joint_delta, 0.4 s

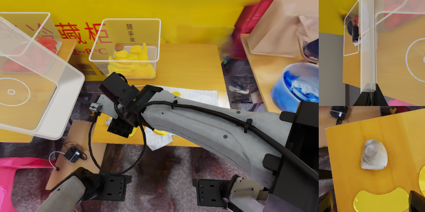R joints 56 103 72 -28 -12 -20, 219 157 97, 11 54 -84, 98 -19 0, 75. L joints 43 64 71 -33 -7 68, 247 487 340, 57 70 -43, -2 -52 -86, 3. Camera 58 -4 547, 44 4 -90, 4 -100 -2

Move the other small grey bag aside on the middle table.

R513594531567507512501 L469434360573470487497
